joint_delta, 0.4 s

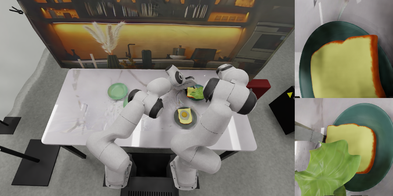R joints -31 30 -2 -111 40 117 -15, 519 -450 130, 10 60 -79, 4 -80 -60, 8. L joints -35 69 -1 -57 -57 127 -119, 601 -324 59, -20 -68 -70, 18 68 -71, 77. Camera -199 -8 1183, 53 3 -85, 2 -100 -2

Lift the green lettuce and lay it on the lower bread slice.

R500500500500500500500498 L496509503514504501490501
